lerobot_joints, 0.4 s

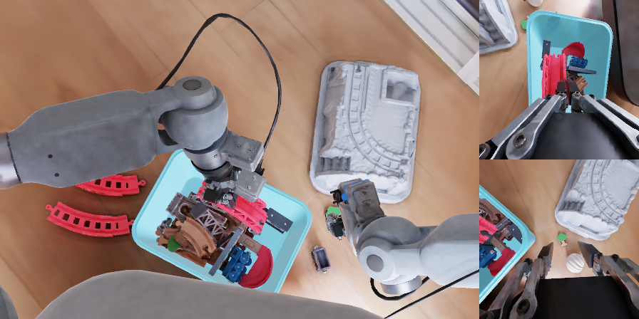R joints 9 46 -107 112 101 -2 45, 311 -172 132, 33 9 -94, 46 -89 8, 51. L joints 20 -52 47 -99 7 42 71, 276 45 187, -26 -22 -94, -94 26 20, 3. Camera 107 4 1203, 25 4 -97, 17 -99 0
{"right_j1.pos": 9.2, "right_j2.pos": 45.5, "right_j3.pos": -107.3, "right_j4.pos": 112.0, "right_j5.pos": 101.1, "right_j6.pos": -1.8, "right_j7.pos": 44.6, "right_grip.pos": 50, "left_j1.pos": 19.5, "left_j2.pos": -52.3, "left_j3.pos": 47.5, "left_j4.pos": -99.3, "left_j5.pos": 7.1, "left_j6.pos": 41.7, "left_j7.pos": 71.1, "left_grip.pos": 3}

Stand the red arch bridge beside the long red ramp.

{"right_j1.pos": 9.2, "right_j2.pos": 45.5, "right_j3.pos": -107.3, "right_j4.pos": 112.0, "right_j5.pos": 101.1, "right_j6.pos": -1.8, "right_j7.pos": 44.6, "right_grip.pos": 51, "left_j1.pos": 24.9, "left_j2.pos": -53.1, "left_j3.pos": 36.2, "left_j4.pos": -103.7, "left_j5.pos": 18.2, "left_j6.pos": 43.4, "left_j7.pos": 83.7, "left_grip.pos": 0}
